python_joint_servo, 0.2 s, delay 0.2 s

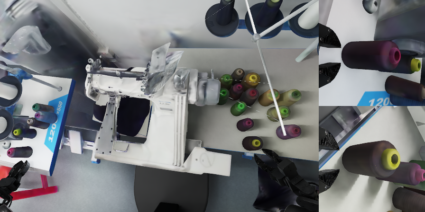R joints 32 -36 -28 -84 -7 0 59, 274 -488 27, 53 42 -74, 63 -78 1, 36. L joints 22 48 24 -26 39 -17 -53, 159 756 22, 75 9 -65, 12 -99 1, 28. Camera 296 -195 1051, 19 18 -97, 5 -98 -17
right.servo_j([0.565, -0.629, -0.491, -1.470, -0.114, 0.007, 1.023])
right.gripper.move(0.036)
left.servo_j([0.382, 0.838, 0.424, -0.462, 0.687, -0.297, -0.923])
left.gripper.move(0.028)

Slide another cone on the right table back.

right.servo_j([0.546, -0.601, -0.477, -1.516, -0.119, 0.065, 0.990])
right.gripper.move(0.035)
left.servo_j([0.396, 0.854, 0.406, -0.531, 0.690, -0.236, -0.872])
